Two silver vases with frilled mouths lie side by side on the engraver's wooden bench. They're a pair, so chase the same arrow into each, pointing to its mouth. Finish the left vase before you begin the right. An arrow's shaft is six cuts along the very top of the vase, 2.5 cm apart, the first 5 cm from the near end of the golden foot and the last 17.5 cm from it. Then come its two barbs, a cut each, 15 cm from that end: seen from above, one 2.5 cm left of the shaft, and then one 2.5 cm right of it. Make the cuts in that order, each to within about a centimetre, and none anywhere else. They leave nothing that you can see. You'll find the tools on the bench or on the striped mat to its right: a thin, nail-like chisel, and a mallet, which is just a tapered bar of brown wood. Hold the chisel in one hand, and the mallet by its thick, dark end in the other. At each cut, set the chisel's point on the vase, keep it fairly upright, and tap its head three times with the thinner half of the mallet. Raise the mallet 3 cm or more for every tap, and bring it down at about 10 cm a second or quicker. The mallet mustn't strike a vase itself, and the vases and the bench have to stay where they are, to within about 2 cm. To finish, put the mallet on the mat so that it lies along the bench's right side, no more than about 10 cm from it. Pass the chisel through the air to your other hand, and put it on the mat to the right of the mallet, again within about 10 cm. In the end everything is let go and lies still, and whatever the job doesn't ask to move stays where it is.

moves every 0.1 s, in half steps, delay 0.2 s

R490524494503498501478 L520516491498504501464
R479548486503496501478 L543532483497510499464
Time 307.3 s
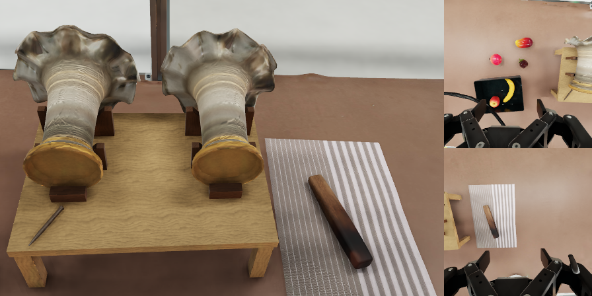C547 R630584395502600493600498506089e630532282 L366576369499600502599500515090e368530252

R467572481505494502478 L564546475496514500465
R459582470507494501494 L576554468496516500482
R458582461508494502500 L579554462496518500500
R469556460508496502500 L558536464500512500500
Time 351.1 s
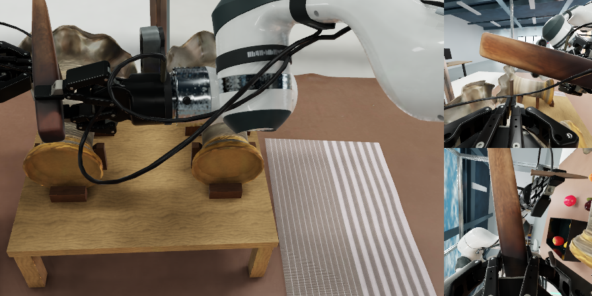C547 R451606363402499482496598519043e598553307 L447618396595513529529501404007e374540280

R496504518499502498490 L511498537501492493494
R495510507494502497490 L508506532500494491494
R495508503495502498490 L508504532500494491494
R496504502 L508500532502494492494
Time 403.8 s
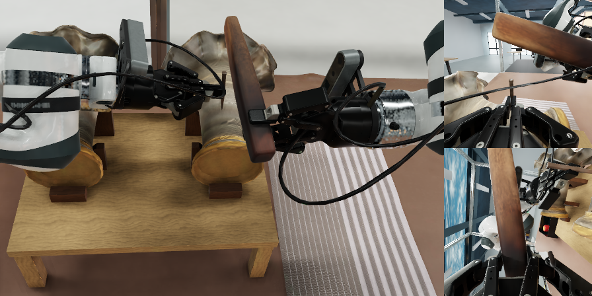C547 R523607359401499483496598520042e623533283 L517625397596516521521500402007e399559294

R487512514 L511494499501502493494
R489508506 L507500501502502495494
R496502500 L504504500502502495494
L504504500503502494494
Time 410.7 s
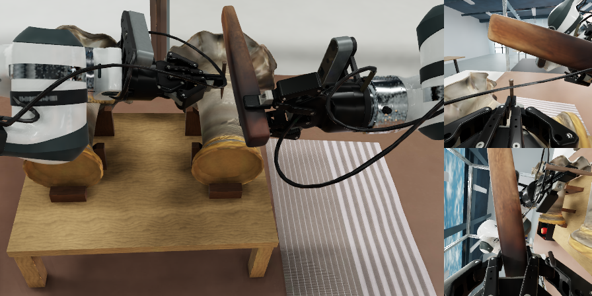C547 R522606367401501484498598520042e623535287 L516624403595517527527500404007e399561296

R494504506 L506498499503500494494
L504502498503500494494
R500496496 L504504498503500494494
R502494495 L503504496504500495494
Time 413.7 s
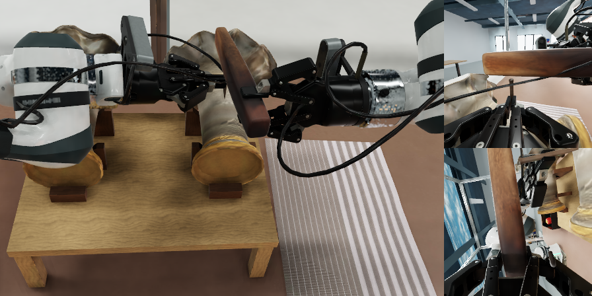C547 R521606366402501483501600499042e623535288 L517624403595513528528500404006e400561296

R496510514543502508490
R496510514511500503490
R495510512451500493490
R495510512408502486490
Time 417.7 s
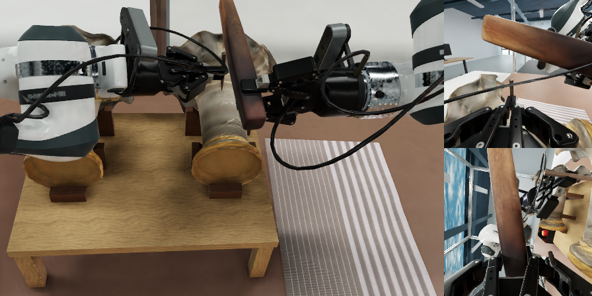C547 R521606374401500484497598519042e622537293 L516623408593515533534500406006e401562296

R498496496 L503502505
R501494493 L503502505
R501494493 L501502506
R503494494 L501502506
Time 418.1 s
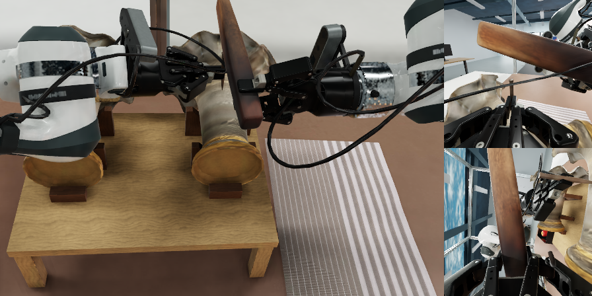C547 R520607375401500483497598519042e622538295 L516623408593515534534500406006e401562296

R503496494 L501502506
R503496494 L501502506
R503496494 L501502506
R503496494 L500502504
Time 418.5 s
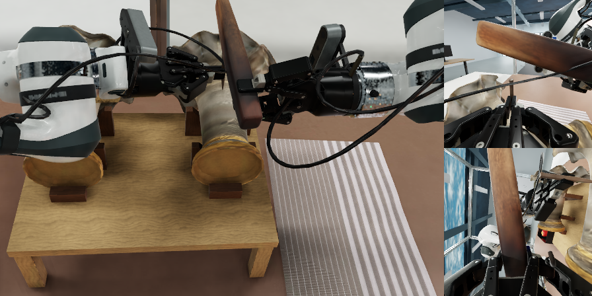C547 R520607375401500483497598519042e622538294 L516623408593514534534500406006e401562296

R503496494 L498502505
R503498494 L498502505
R504500495 L498502505
R504502495 L498502505
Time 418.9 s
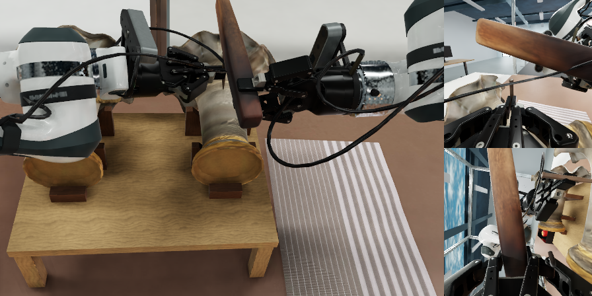C547 R520606375401500483497598520042e622537294 L517623408593513534534500406006e401563297

R503502496 L498502505
L498502505
L497502504
L497502504
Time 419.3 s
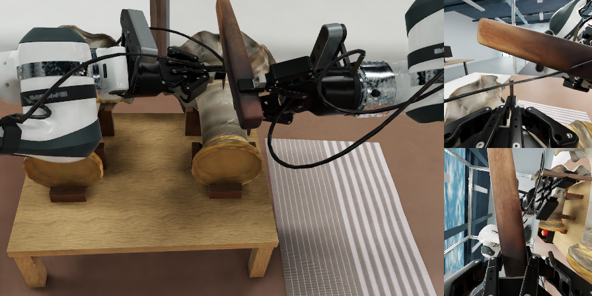C547 R520606374401500483497598519042e622537294 L517623409593513534534500406006e401563297

L497502504
L497502504
R501500502453500494490 L499502503
R501500502413500486490 L498500501
R501500502418500488490
R501500502435500490490
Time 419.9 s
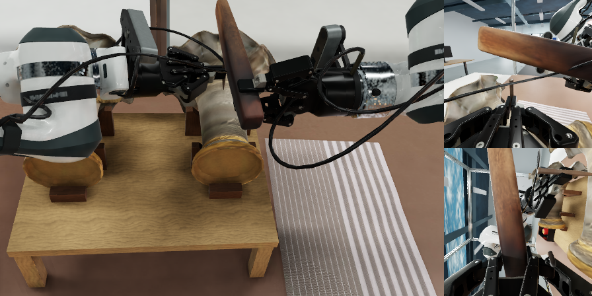C547 R520606374401500483500600501042e622537293 L517623409593513534534500406006e401563297

R501500502448500492490
R499514503506502499490
R497528504559502509490
R496532505567502509490
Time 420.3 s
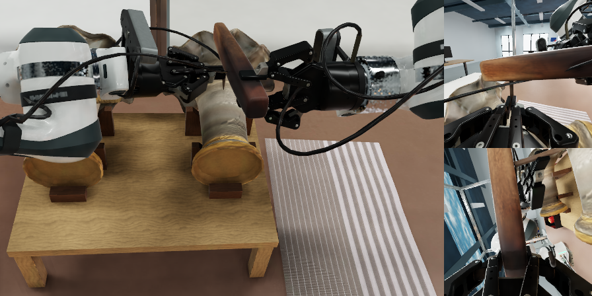C547 R521602373402499482503597478042e622537292 L517623409593513534534501406006e401563297

R495524507575502512490
R494518510577502513490
R493516513549502507490
R493516513516502500490
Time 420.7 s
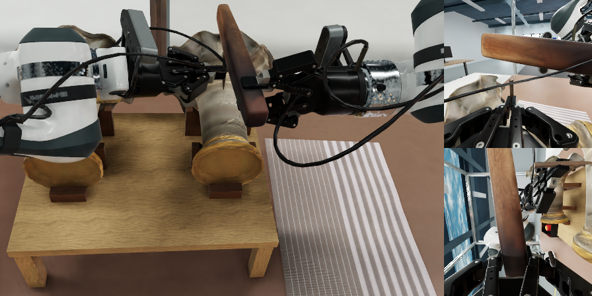C547 R521604373402499483497599514042e622536292 L517623409593513534534501406007e401563297

R493516513454502491490
R492516511411500482490
R492514511417500486490
R493514513434500488490
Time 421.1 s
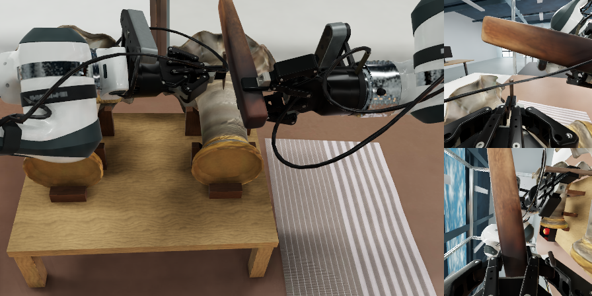C547 R521604373402500483499600503042e622536292 L517623409593513534534501406007e401563297

R493514513449502489490
R493516513512502500490
R493526508561502508490
R493530508569502510490
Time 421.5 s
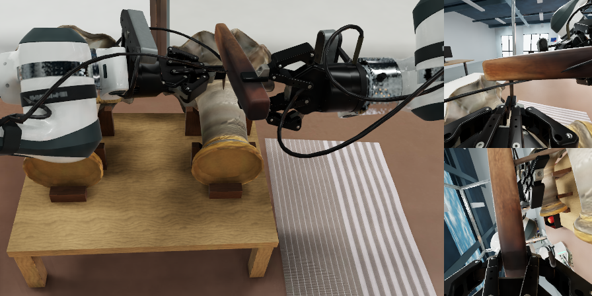C547 R521602373402499482503598479042e622536292 L517623409593513534534500406007e401563297

R491524509572502511490
R491520512574500510490
R491518512545500507490
R491518512514500501490
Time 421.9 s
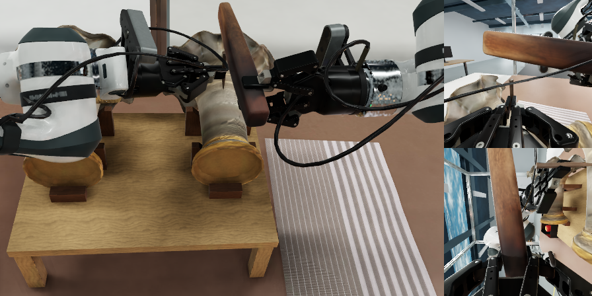C547 R521604373401499483497599515042e622536292 L517623409593513534534500406007e401563297

R491518512454500491490
R491518512411500482490
R491518512416500484490
R491518512434500488490
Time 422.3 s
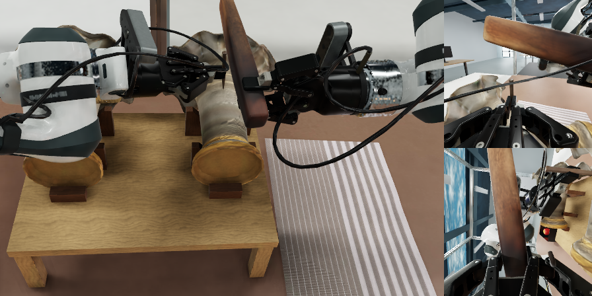C547 R521604373401500483499600503042e622536292 L517623409593513534534500406007e401563297

R491518512447500490490
R491518512512500500490
R490528510561502508490
R491530509569502510490
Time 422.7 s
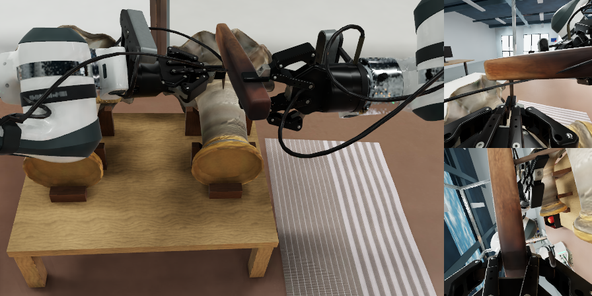C547 R521602373402499482503598479042e622536292 L517623409593513534534500406006e401563297

R490520510565502510490 L500470500
R488512511557500508490 L500440500
R488510511542500507490 L501438497
R486504533529500503490 L506438515500498500494
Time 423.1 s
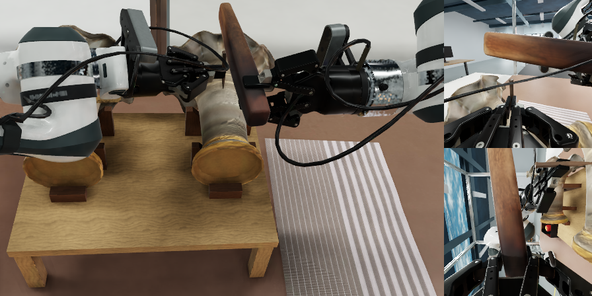C547 R522604373401499483497599512042e623536291 L516622410593514535535501406006e401563297

R485500547517500502490 L510444527497494499494
R484498559514500501490 L514450534495490498494
R483506552506500499490 L519472522495494498494
R484518543499500498490 L523492508
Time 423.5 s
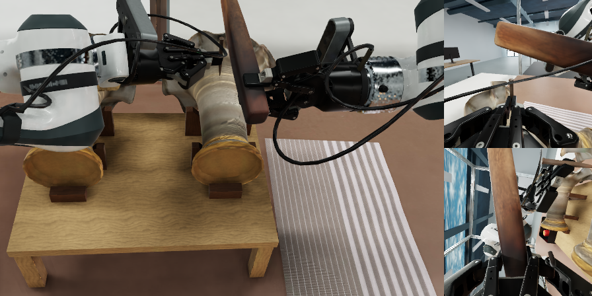C547 R521602375401499483496598521042e622536292 L514617415590515540541502409006e401563297

R486524533495500498490 L525504500495504496494
R488524527495498498490 L521498497497504495494
R487518526 L521486497497504495494
R487514526 L519476497499504494494
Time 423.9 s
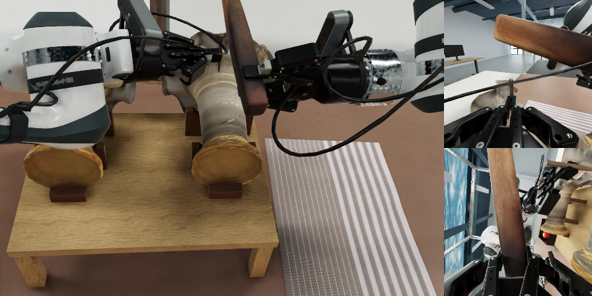C547 R521602377401500484496598520042e622537293 L514620416589516542542502409006e402564297

R488512525 L518478495499504494494
R487512523 L518484495499504494494
R488512520 L515490494499504494494
R490510515 L512494493499504494494
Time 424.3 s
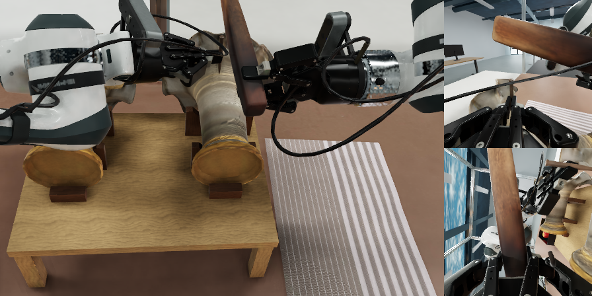C547 R521603378401500483496598520042e622538295 L515620416589516542542502409006e402565298

R491506509 L510500493500504496494
R495502503 L508506493
L505508493
R503496496 L504508495
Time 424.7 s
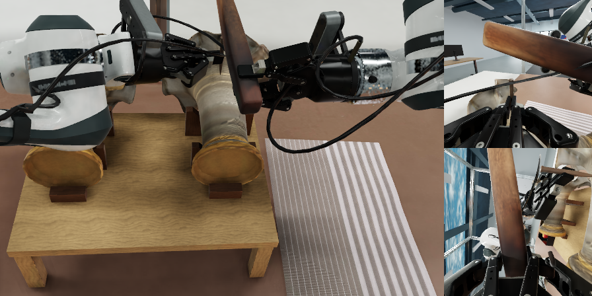C547 R519604380402499482496598519042e621539298 L515620416590515541542501409006e402565298

R503496496 L504508495
R504496495 L503508496
R504496495 L503506496
R502496495 L503506496
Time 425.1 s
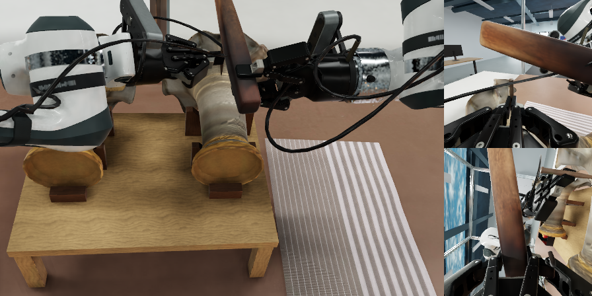C547 R519604381402500482496598520042e621540298 L515620416590515541541500409006e402565298

R502496495 L501506497
R502496495 L499506498
R502498495 L499506498
R503500494 L499506498
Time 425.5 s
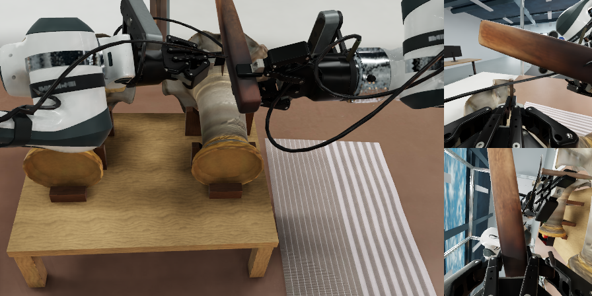C547 R519604381402500482496598520042e621539298 L516620416591514540540500409006e402565298

R504502495 L499506498
R504504495 L499506498
R503504496 L499506498
R503502496 L499506498
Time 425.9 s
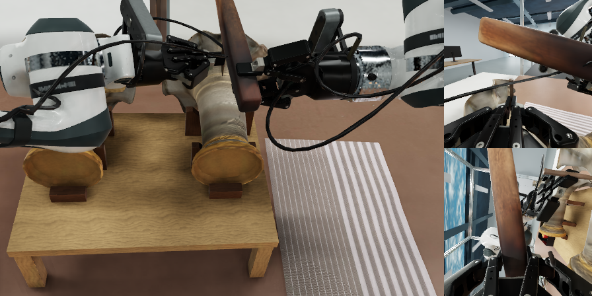C547 R519604380402500483496598520042e621539298 L516620416591513540540500409006e402565298

L499506498
L499506498
L499506498
L499506498
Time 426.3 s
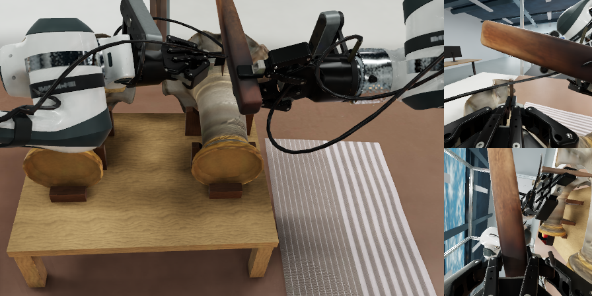C547 R520604380402500483497598519042e621539297 L516620416591513540540500409006e402565298

L499506498
L499506498
L499506498
R499500503452502492490 L497502499
R499500503410502485490 L497500499
R499500503415502487490
R498498501435500490490
R498500501451500493490
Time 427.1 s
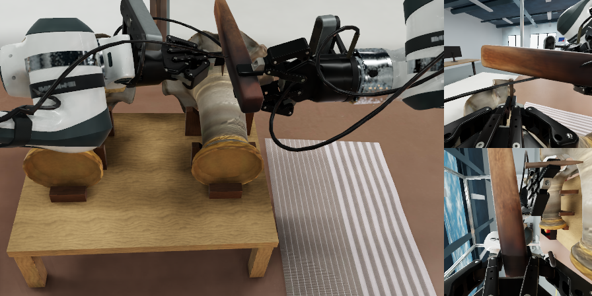C547 R520604380401500483502599490042e621539297 L516620416591513540540500409006e402565298

R498512501508500502490
R498524501560500510490 L496498502
R498526501566500512490 L496498502
R496518505571500514490 L496498502
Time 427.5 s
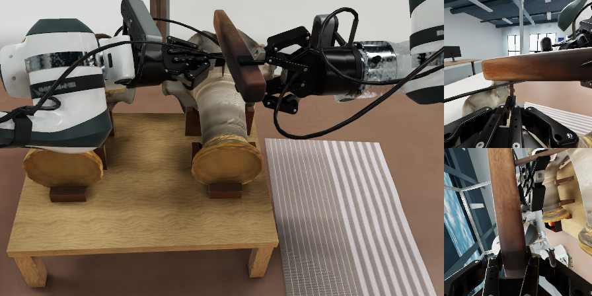C547 R520602379401501483502599490042e622538295 L516621415591513540540500408006e402565298

R495512507571500514490 L496498502
R496508509543500508490 L496498502
R495508507511500503490 L496498502
R495508507451500493490 L496498502
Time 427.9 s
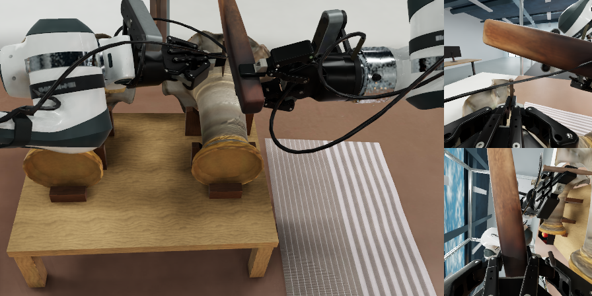C547 R520603379401501483497597523042e622538295 L516621415591513540540500408006e402565298

R495506507406500487490 L496498502
R495506507414500488490 L496498502
R495506507433500491490 L496498502
R495506507449500494490 L496498502
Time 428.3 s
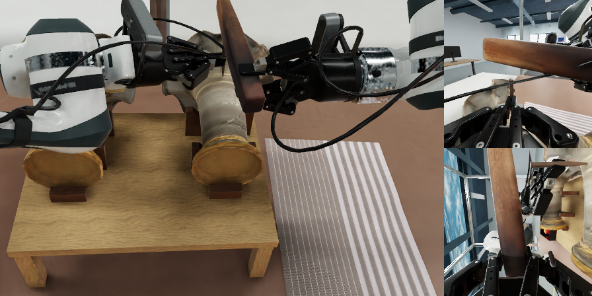C547 R520603379401501484503600492042e622538295 L516621415591513540540500408006e402565298

R495510507509500504490 L496498502
R494520506559500511490 L496498502
R496524505567500514490 L496498502
R494516506569498515490 L496498502
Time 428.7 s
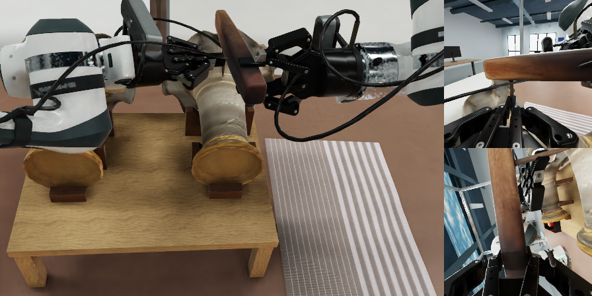C547 R520602379401501484503600491042e622538295 L516621415591513540540500408007e402565298

R493512508567498514490 L496498502
R492508511540498510490 L496498502
R492508511509498504490 L496498502
R492508511451498494490 L496498502
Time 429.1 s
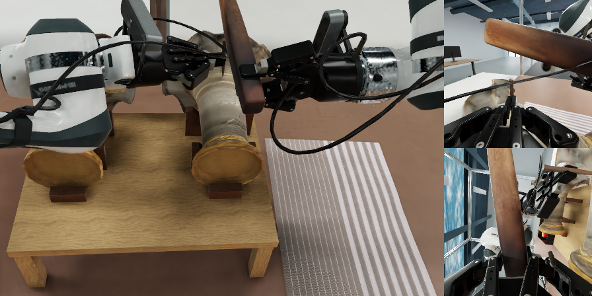C547 R520603379401501484497597523042e622538295 L516621415591513540540500408007e402565298

R492508511406500487490 L496498502
R492508511415500489490 L496498502
R492508511434500492490 L496498502
R492508511450500495490 L496498502
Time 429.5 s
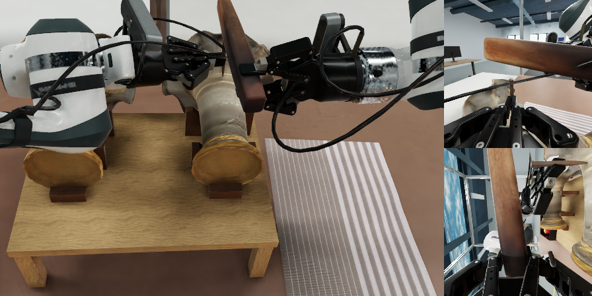C547 R520603379401501484503600492042e622538295 L516621415591513540540500408007e402565298

R492510511509498504490 L496498502
R493520508559500511490 L496498502
R493522508566500512490 L496498502
R492496507561498512490 L496462502
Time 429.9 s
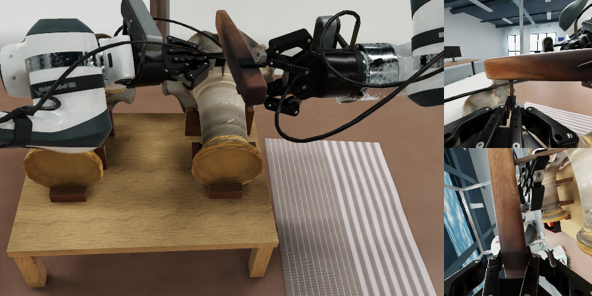C547 R520602379401501484503600491042e622538295 L516621415591513540540500408007e402565298

R493468508554498512490 L498424501
R489460506539498509490 L495420496499500498494
R487458500524498507490 L500422484498504496494
R479472491514498504490 L496448468499506494494
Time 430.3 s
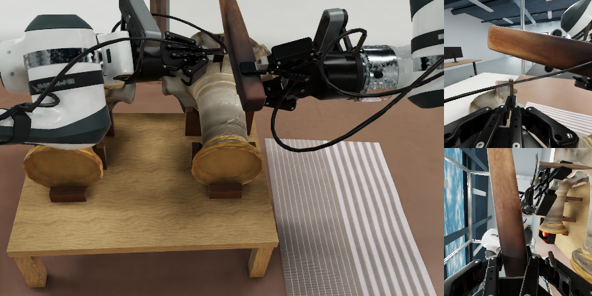C547 R520601379401501484498598519042e622537294 L515617417590513541541502409007e402565298

R471490484509498504490 L489474458498510492494
R466510480506498503490 L481494449497512490494
R464524476 L475502445500512488494
R474522485 L480492454501510490494
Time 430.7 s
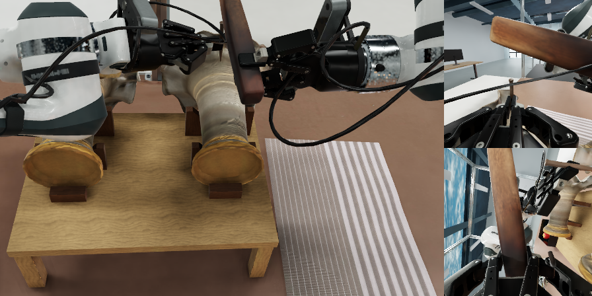C547 R518598377402501482497597524042e622537292 L514614416591512540540501408006e401562297

R479524491 L483490457501508490494
R483522498501504506490 L490486460501506490494
R482522501501504506490 L495484462501506490494
R481520503501504506490 L496484463501506490494
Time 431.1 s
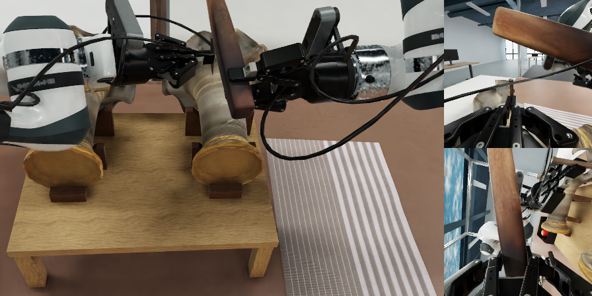C547 R516602373402503481498597524042e621536292 L510619413592510537537501407006e398561297

R481516506502504508490 L498480467502506492494
R481516511498506508490 L497478470502504492494
R482516512495506507490 L498478471502504492494
R482518512492506507490 L501480472502504492494
